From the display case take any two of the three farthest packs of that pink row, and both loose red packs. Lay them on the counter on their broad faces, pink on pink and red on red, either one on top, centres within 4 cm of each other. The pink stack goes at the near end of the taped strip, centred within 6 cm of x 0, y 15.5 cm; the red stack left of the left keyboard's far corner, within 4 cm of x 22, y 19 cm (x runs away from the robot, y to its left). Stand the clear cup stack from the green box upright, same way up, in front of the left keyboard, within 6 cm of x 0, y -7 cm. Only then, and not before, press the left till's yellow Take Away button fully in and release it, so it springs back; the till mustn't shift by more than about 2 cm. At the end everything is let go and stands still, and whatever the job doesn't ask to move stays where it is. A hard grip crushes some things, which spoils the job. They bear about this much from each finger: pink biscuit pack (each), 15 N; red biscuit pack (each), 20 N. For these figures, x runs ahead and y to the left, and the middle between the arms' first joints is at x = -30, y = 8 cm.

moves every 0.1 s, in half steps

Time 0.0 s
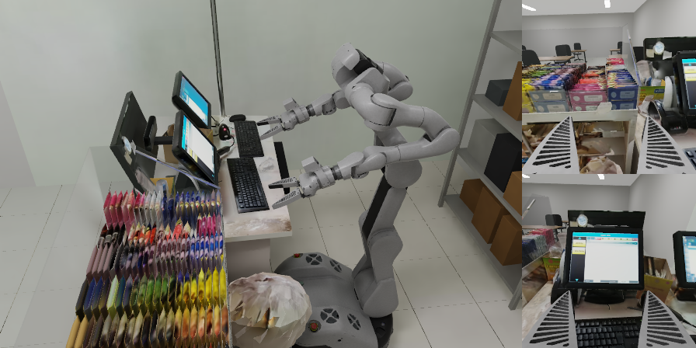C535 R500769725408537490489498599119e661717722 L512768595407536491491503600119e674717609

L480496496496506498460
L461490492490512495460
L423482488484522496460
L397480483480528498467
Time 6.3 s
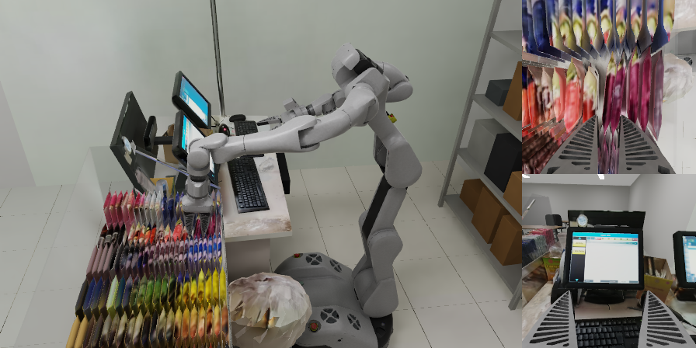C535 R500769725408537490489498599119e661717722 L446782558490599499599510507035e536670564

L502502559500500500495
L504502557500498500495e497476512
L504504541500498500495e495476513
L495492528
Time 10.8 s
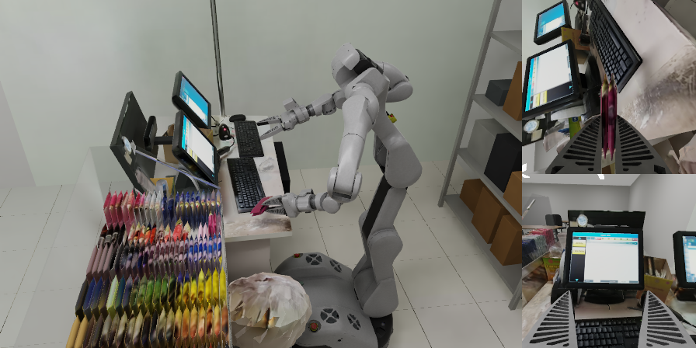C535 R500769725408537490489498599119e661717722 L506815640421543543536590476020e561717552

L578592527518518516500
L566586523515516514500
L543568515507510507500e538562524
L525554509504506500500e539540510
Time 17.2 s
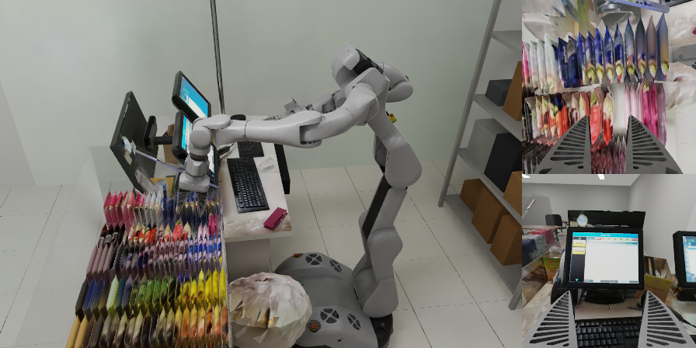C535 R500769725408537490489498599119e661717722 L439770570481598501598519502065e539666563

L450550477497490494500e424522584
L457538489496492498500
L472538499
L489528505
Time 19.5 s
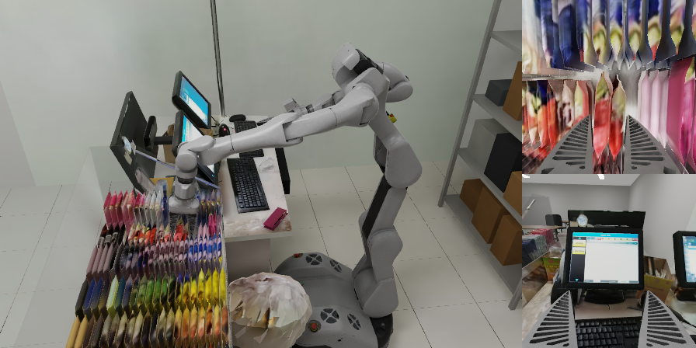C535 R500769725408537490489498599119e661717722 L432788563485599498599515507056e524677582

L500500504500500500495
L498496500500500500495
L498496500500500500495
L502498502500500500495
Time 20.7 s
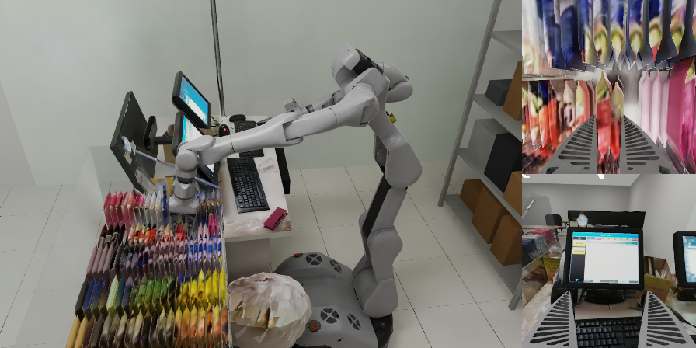C535 R500769725408537490489498599119e661717722 L432787563485599498599515507039e524676582

hold
hold
L498500498500500500508
hold
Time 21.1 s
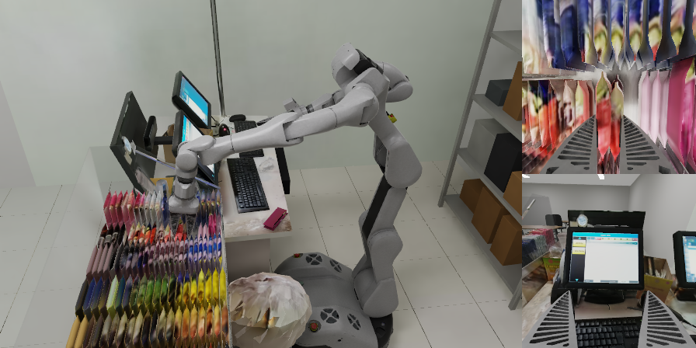C535 R500769725408537490489498599119e661717722 L431787563485599498599515507039e524676582

hold
L502500504
hold
hold
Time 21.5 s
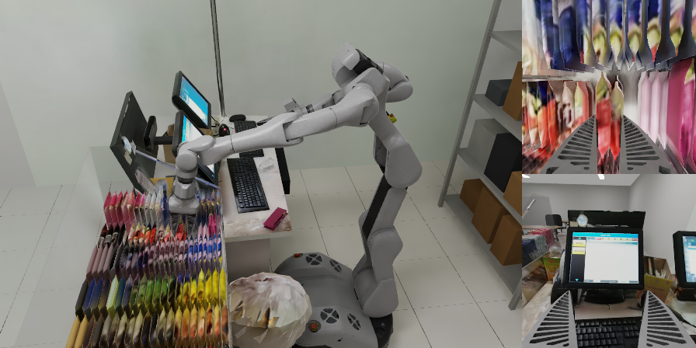C535 R500769725408537490489498599119e661717722 L432788563485599499599515507039e524676581

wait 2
L500480500
L500460500
L498432500
L500418500
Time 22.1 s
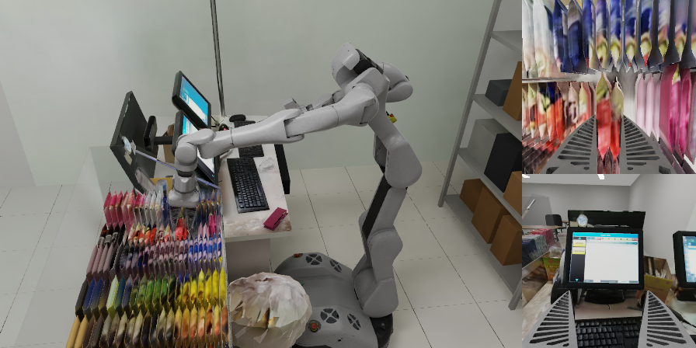C535 R500769725408537490489498599119e661717722 L432779564486599499599514507039e526671579

L509418509499500506500
L520428516499500508500
L531432526499500508500
L539436534499502508500
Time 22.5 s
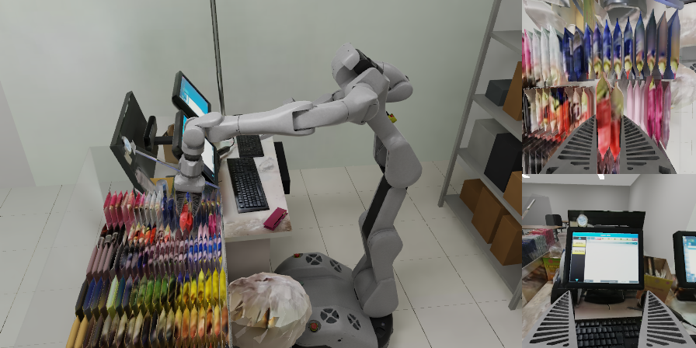C535 R500769725408537490489498599119e661717722 L438767569483599499598517506039e535659570

L549444550501502510500e567434457
L554448556501502510500e568438463
L557444571503504510500
L564454579505504511500
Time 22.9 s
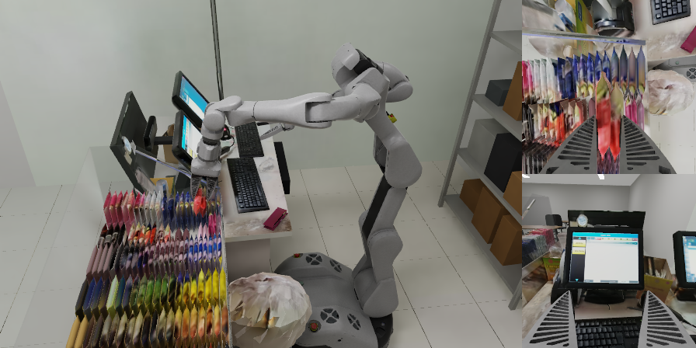C535 R500769725408537490489498599119e661717722 L451759582478598501598521504039e548649562

L571472584505504511500
L571482586505506513500
L569496588507508513500
L567504590509508513500
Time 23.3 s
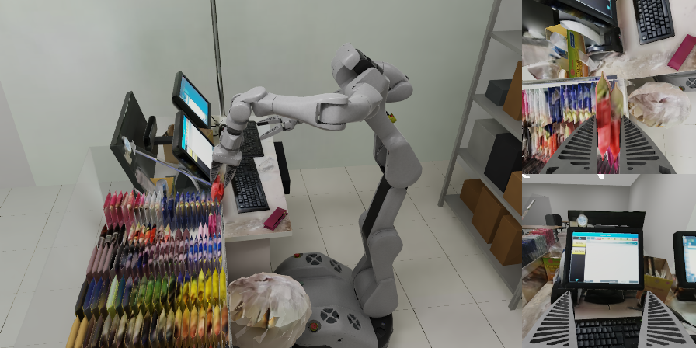C535 R500769725408537490489498599119e661717722 L465757600471596506596529501039e558648555

L563516591508508515500
L561528591508510517500
L559544591510510517500e511550471
L555556590510510519500e501560476
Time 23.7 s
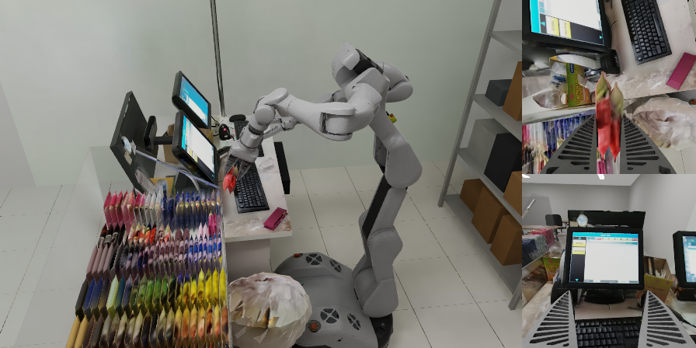C535 R500769725408537490489498599119e661717722 L474760617461591513592540497039e562652550

L553578582510510519500
L546584579510512521500
L533592570510512523500
L523598563509512527500
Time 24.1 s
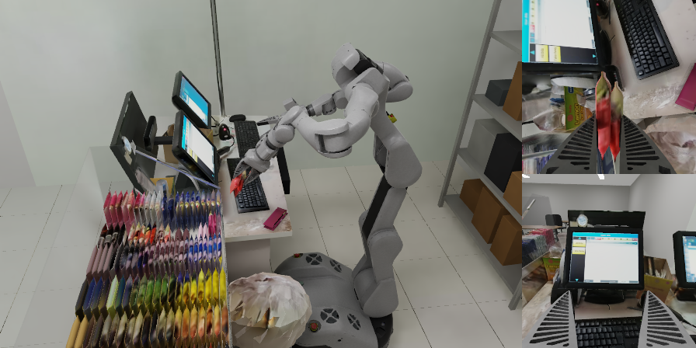C535 R500769725408537490489498599119e661717722 L481777634445580524581558493039e557669548

L514606554507510529500
L507612549507508531500
L495618532505506533500
L488624521504506535500
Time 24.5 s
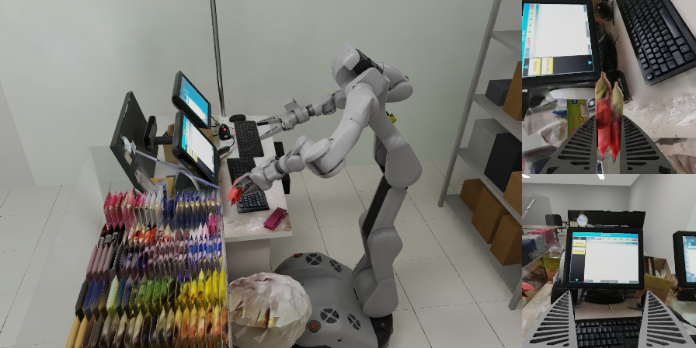C535 R500769725408537490489498599119e661717722 L478797641428563530563577492039e548691553

L479620508502504534500
L474618497500500534500e499644542
L469604489498498534500e511634543
L478608480499496530500
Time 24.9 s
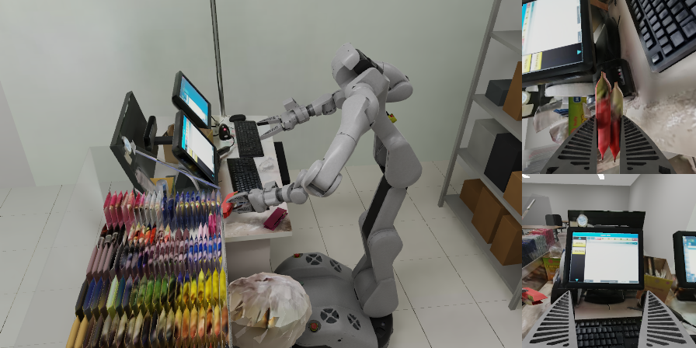C535 R500769725408537490489498599119e661717722 L469816639414542529541591492039e546716561

L480590482499498526500
L483576486499498524500
L494556495500500514500e529570531
L508548505e531548515
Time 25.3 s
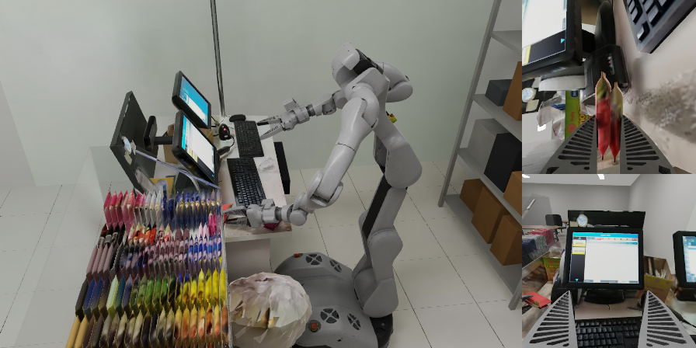C535 R500769725408537490489498599119e661717722 L464827636408529527528596492039e549731569

L514548502
L510540501
L504518504
L502504504e510510501
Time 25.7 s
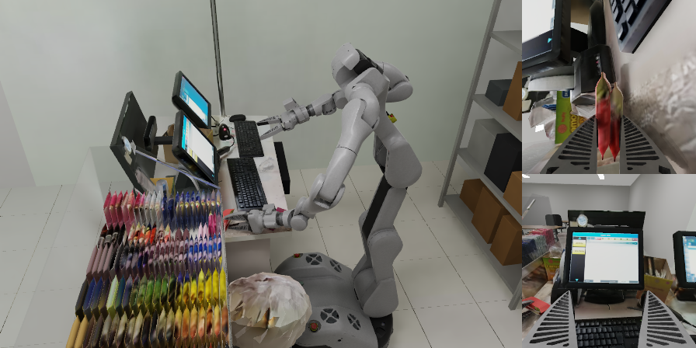C535 R500769725408537490489498599119e661717722 L465834636409530527529596492038e552736571

L502502504e510508497
L504504500
L504502500
hold
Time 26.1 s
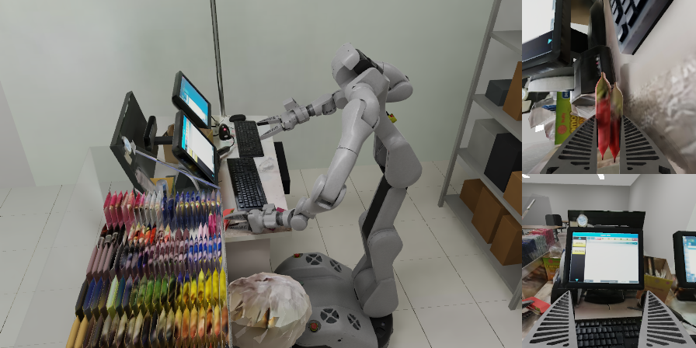C535 R500769725408537490489498599119e661717722 L465834636409530528529595492038e553736570

hold
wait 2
L506504499496500496514
L513506495495500489500
L515500494492500477496
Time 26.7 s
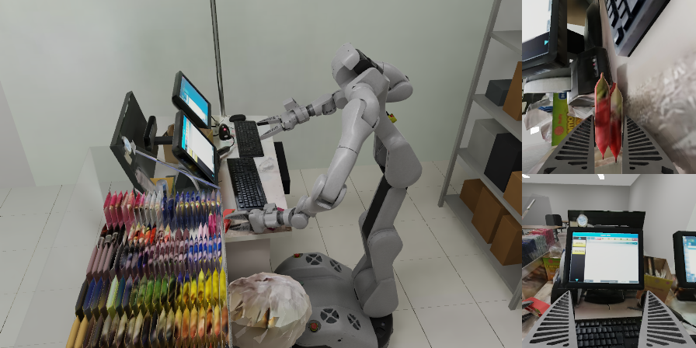C535 R500769725408537490489498599119e661717722 L467835636411536527534593490047e552734568

L519502490490500467495
L518496486488498460495
L512492485486498460500
L507480487489498471500e485442474
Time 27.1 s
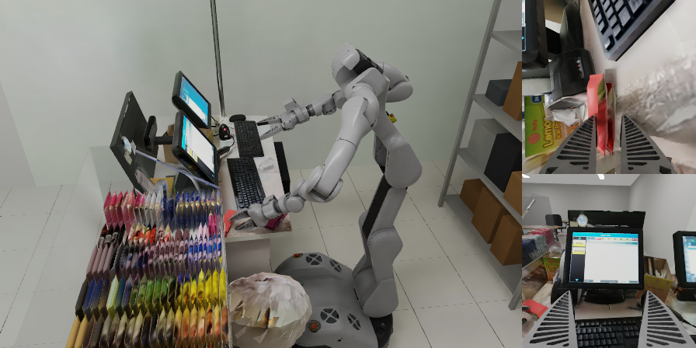C535 R500769725408537490489498599119e661717722 L473836635424560524557580483041e548721562

L501470490494498483500e494456479
L503444490497500492510
L505418492498500496510
L492434495500498500507
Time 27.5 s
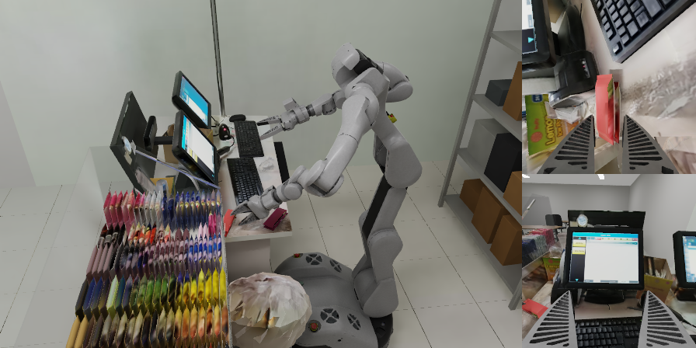C535 R500769725408537490489498599119e661717722 L475826634428566522563575481050e548713558

L488470497
L494492497
L496496498
L496496498
L496496498
L498496500
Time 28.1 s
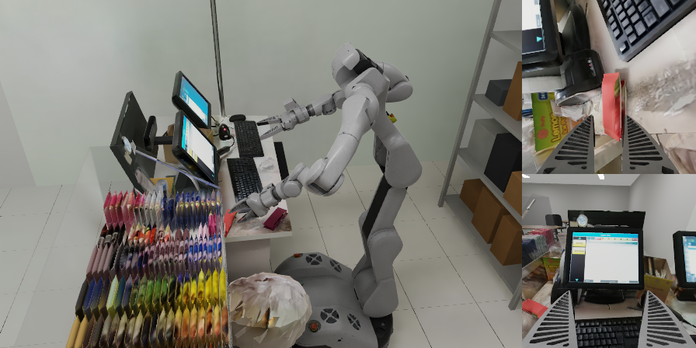C535 R500769725408537490489498599119e661717722 L474824634428566522563575481050e548711557

L498498500
hold
hold
L498482502502498498515
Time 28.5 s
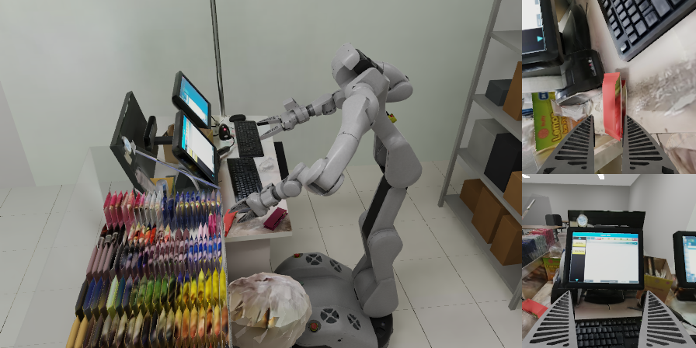C535 R500769725408537490489498599119e661717722 L474824633428566522563575481050e548711557

L498464504507494495515
L477434506515486490509
L463418504522480486500
L444414512526478487500
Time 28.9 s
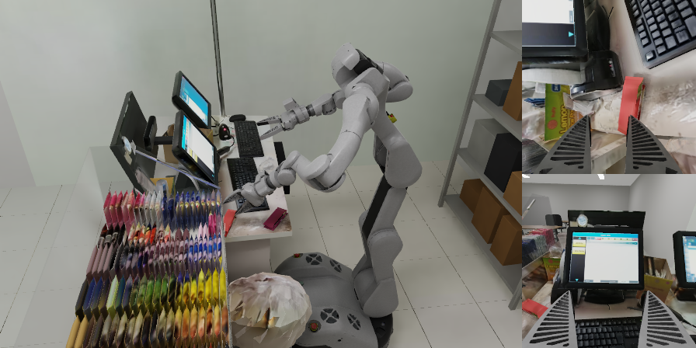C535 R500769725408537490489498599119e661717722 L469811635431569522571571498064e549703554

L438422517528478485500
L427428526528478485500
L419434527526478485500
L412440537526478485500
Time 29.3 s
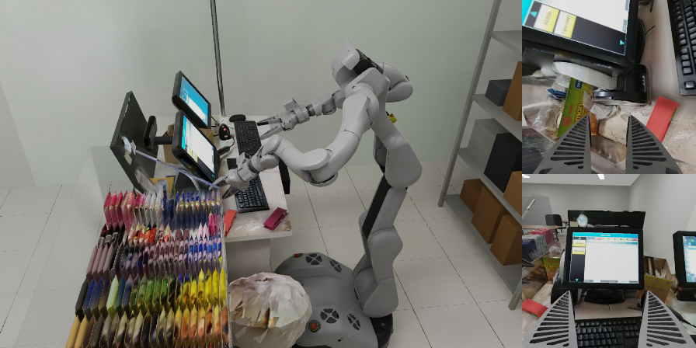C535 R500769725408537490489498599119e661717722 L454796640436572525577560523064e546698554

L405442540528478485500e464510532
L403448538528476487500e462518538
L416470535528476485500
L414470533528478485500
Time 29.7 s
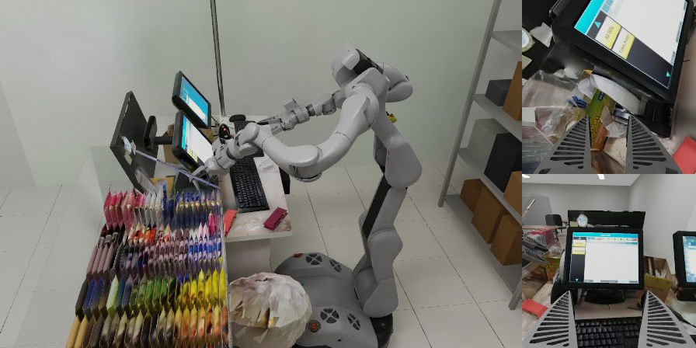C535 R500769725408537490489498599119e661717722 L434785647438573529576545547065e539699561

L412464529530478487500
L417466521530478487500
L424470514532478487500
L431476505531478489500e483518528
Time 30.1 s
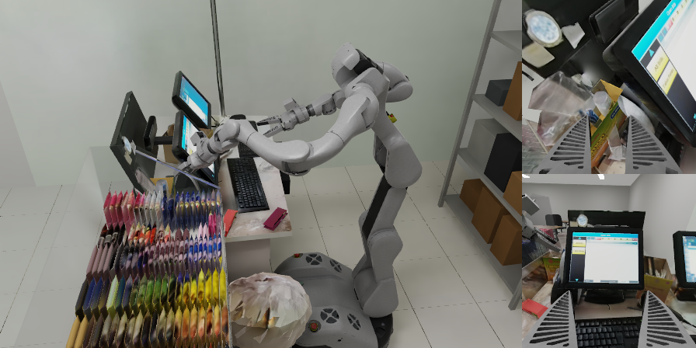C535 R500769725408537490489498599119e661717722 L418777650439571535570527567065e533699568

L438482497531480489500e487520525
L462506502523486488500
L471508505517488490500
L485504506509494495500
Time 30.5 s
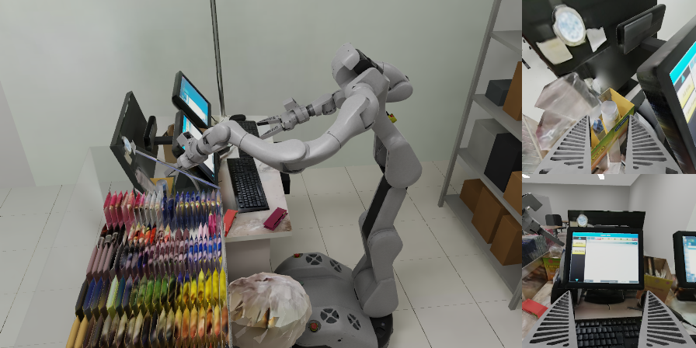C535 R500769725408537490489498599119e661717722 L410776650440570540564511576065e531701572

L494502503
hold
hold
hold
L492518499502498500500
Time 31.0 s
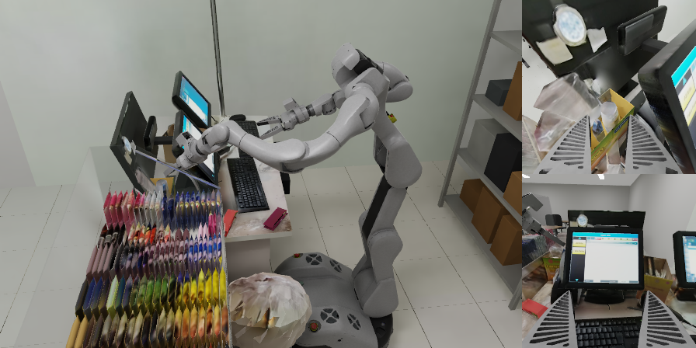C535 R500769725408537490489498599119e661717722 L409776650440570540564511576065e530702573

L486534500502496500500
L475556503500494500500
L467566508500494500500
L464560516
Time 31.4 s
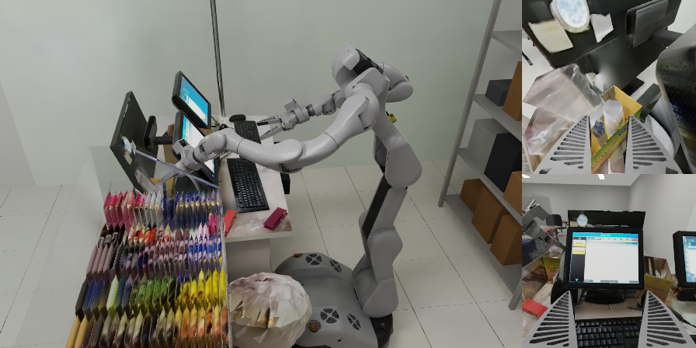C535 R500769725408537490489498599119e661717722 L404786651439569538561510579065e528705579

L465552526
L465538526
L467530525
L470526521
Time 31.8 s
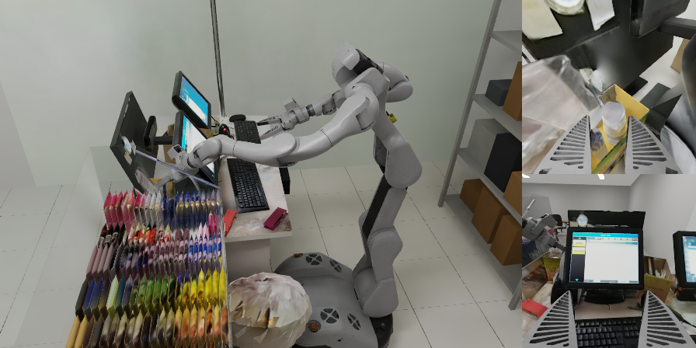C535 R500769725408537490489498599119e661717722 L397795655439569538561510579065e523705591

L474526519
L478520516
L481514512
L485506504500498500495
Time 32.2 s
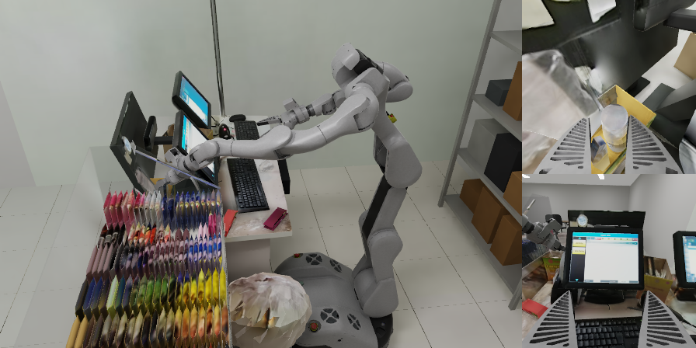C535 R500769725408537490489498599119e661717722 L393799657439569538560509579064e520704601

L490500499500496500495
L492498495498496500492
L493498491498496502492
L495500493500498502492e502506496
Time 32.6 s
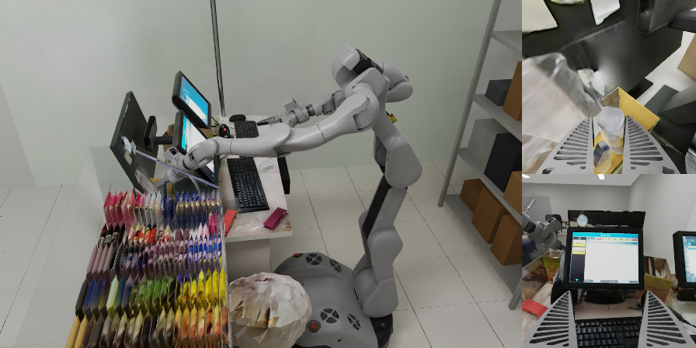C535 R500769725408537490489498599119e661717722 L392798656438569537559510580052e520703603

L501504494500498500492
L504506496500500498492
L502504496498500498492
L500504496498500500492
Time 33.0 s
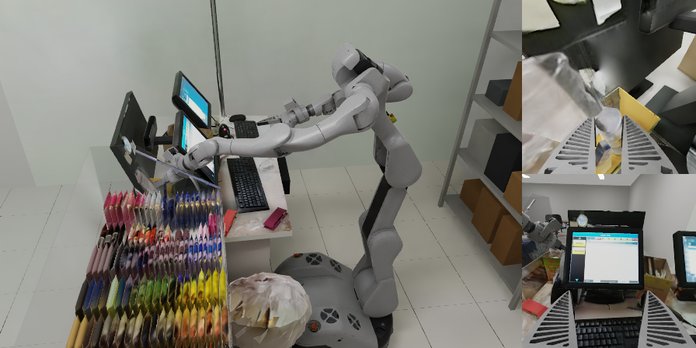C535 R500769725408537490489498599119e661717722 L392798656438569537559510580046e520703603

L500504498498500500495
L500504496500500500495
L500504496500500500506
L502502496
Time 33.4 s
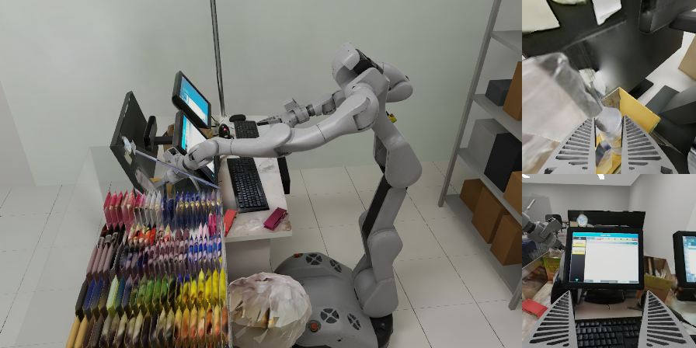C535 R500769725408537490489498599119e661717722 L392798656438569537559510580046e520703603

L502502498
hold
hold
hold
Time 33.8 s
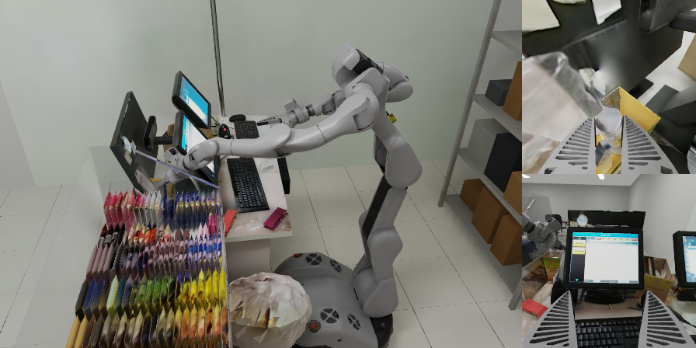C535 R500769725408537490489498599119e661717722 L392798656438569537559510580046e520703602

hold
L502484500500498500500
L502466498
L506442501503496506500
L508424501505494511500
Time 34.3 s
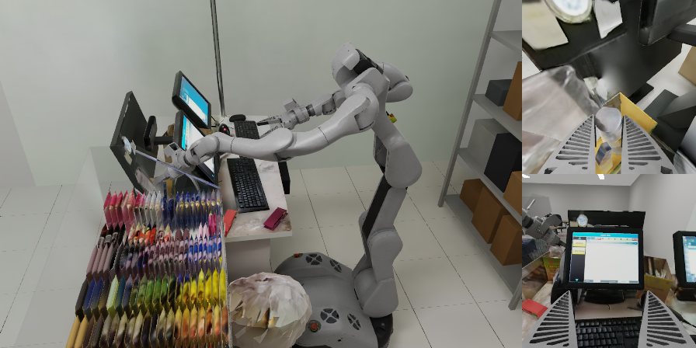C535 R500769725408537490489498599119e661717722 L393790656435567536556511582046e522704595

L516416498503496508500
L515410496503494508500
L506400497505494507500
L504402498504496502500
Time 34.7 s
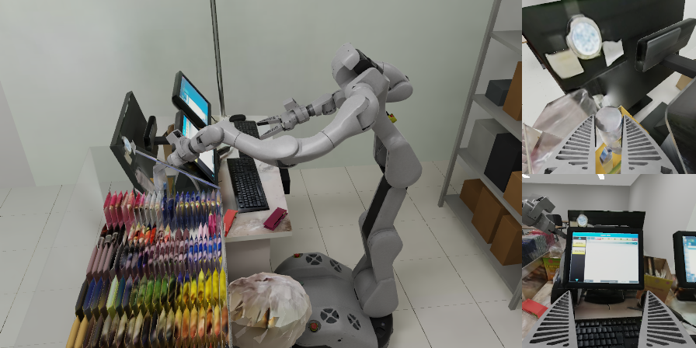C535 R500769725408537490489498599119e661717722 L395774655431564534552511585046e525705584

L500396498504494502500
L496388500506494503500e499486494
L498394500506494503500e498484498
L503402508504496500500
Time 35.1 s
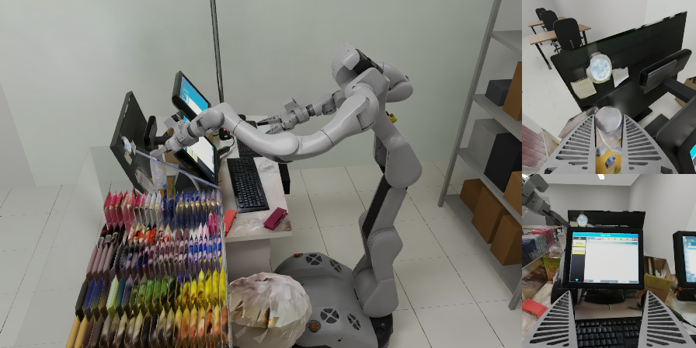C535 R500769725408537490489498599119e661717722 L395755653430563533548508587046e525701582

L508396505
L508388501502498504500
L546414485491510507500
L583442473481522508500
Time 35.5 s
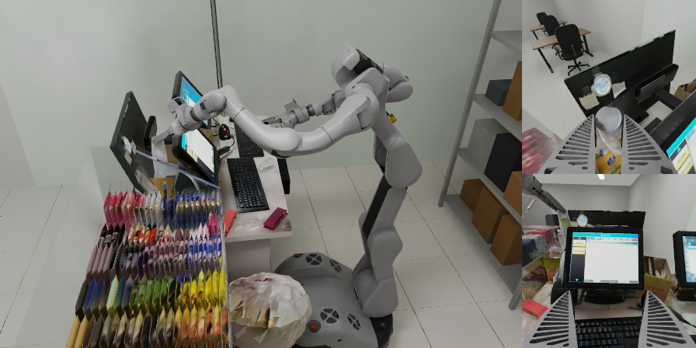C535 R500769725408537490489498599119e661717722 L401737651429563533551512585046e527696577

L605476463477528508500
L612498468477528506500e560474408
L617516482481528504500e565476417
L610510488485524506500
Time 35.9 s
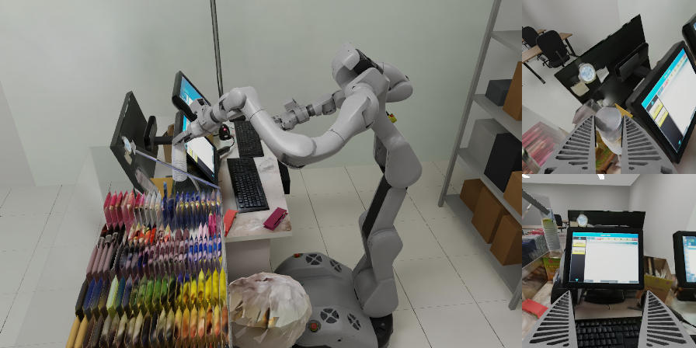C535 R500769725408537490489498599119e661717722 L424738647434565537565526571046e538693562

L610522508491522505500
L614536522496522502500
L613542534498520498500e555498458
L610544542500518498500e548494465
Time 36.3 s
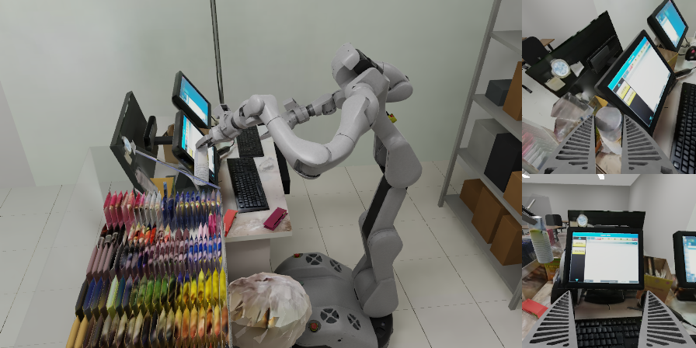C535 R500769725408537490489498599119e661717722 L446746651440567543575528560046e548694553

L598534543502514500500
L599538551504514498500
L598542559504512496500
L598544563506510497500
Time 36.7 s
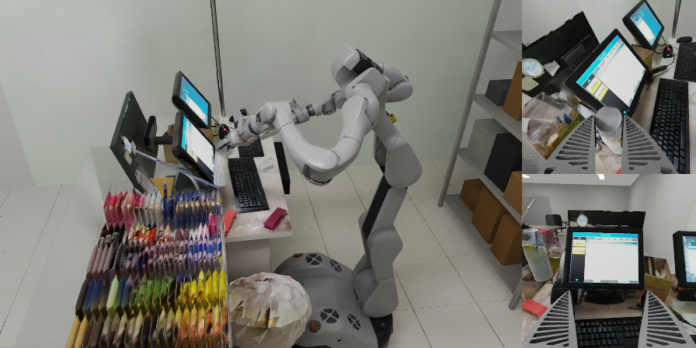C535 R500769725408537490489498599119e661717722 L465754661444567549580526555046e554697549

L597542567506510497500
L597544569506510497500e504524502
L597544573506508497500e495530510
L593538572506506497500
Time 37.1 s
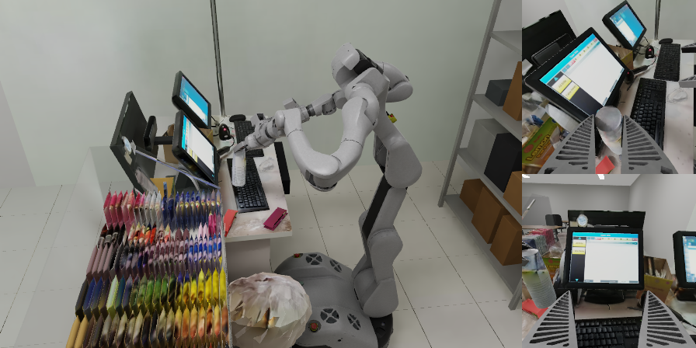C535 R500769725408537490489498599119e661717722 L483764673448567554583523551046e554704551

L592540576507506495500
L594542579507506495500
L594542579504504496500
L594544579504504496500
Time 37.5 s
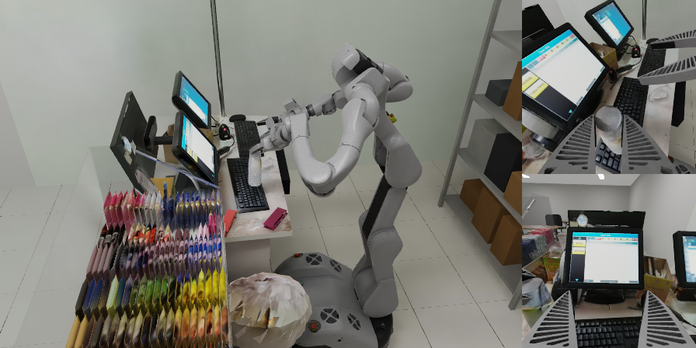C535 R500769725408537490489498599119e661717722 L500774686451567556584520550046e551717558

L592546578504504496500
L589550574
L581558567500502500500
L576564563498504500500e505572567
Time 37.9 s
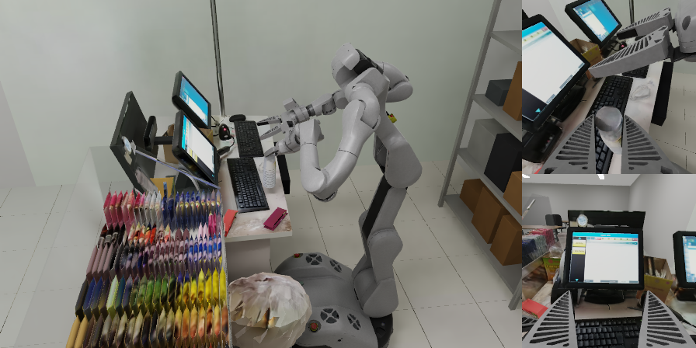C535 R500769725408537490489498599119e661717722 L516787699452568556585520549046e550732569

L550558542e510548541
L525548525500502498500
L513538511
L505528507
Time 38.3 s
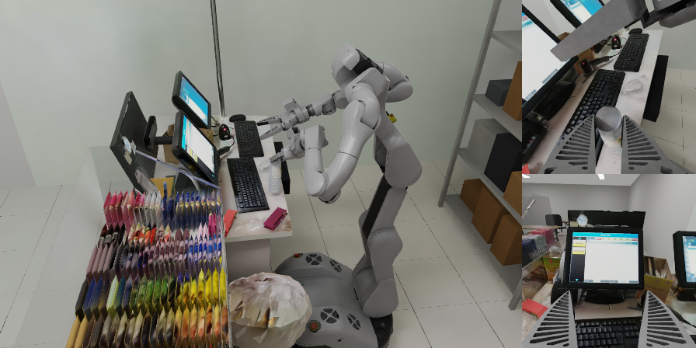C535 R500769725408537490489498599119e661717722 L521796703453568556586520547046e552738574

L502524502
L502526502e521514496
L502514502e518512498
L506506501
